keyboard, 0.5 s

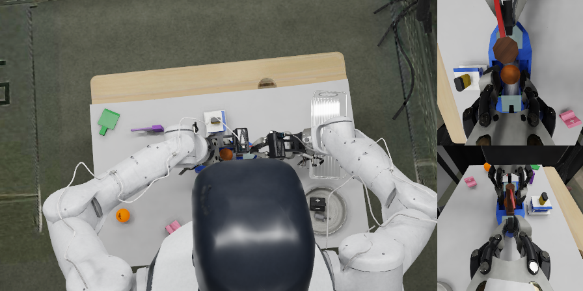R 101 1528 239, -93 35 -9, -10 0 100, 11. L 17 1555 230, 47 88 5, 11 0 -99, 38. Camera 1625, 0 99 16, 100 0 0

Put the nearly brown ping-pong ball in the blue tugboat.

R> w1 x11 L> d1 z15
